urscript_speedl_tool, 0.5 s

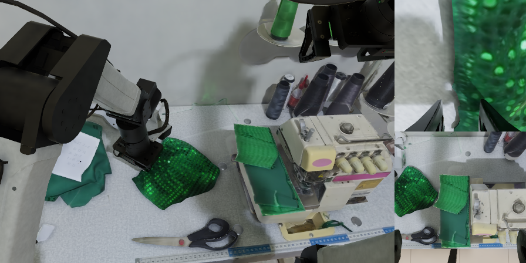R 235 234 396, -8 87 49, 99 0 16, 98. L -75 627 451, 9 99 14, 87 -1 -50, 32. Camera 656, 8 73 68, 99 -10 0

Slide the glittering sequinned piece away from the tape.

speedl(in_tool([0.000, 0.000, 0.000, 0.00, 0.00, 0.00]), a=5) # right
rq_move(0) # right
speedl(in_tool([0.000, 0.000, -0.001, 0.01, 0.00, -0.01]), a=5) # left
rq_move(209) # left
